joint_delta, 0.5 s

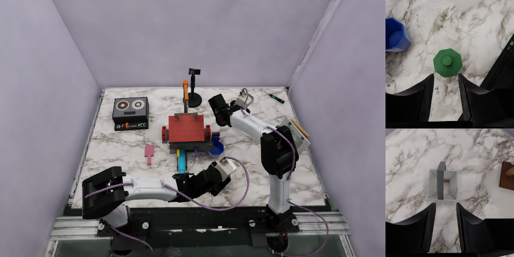R joints 28 116 91 -38 59 59, 459 -208 127, 59 -65 -48, -73 -68 3, 34. L joints -75 90 48 7 -18 -11, 158 -86 106, 50 -67 -54, -81 -59 -2, 41. Camera -158 45 954, 56 -2 -83, -2 -100 2

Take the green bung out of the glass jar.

R507551554459518574501 L496492515500480488501
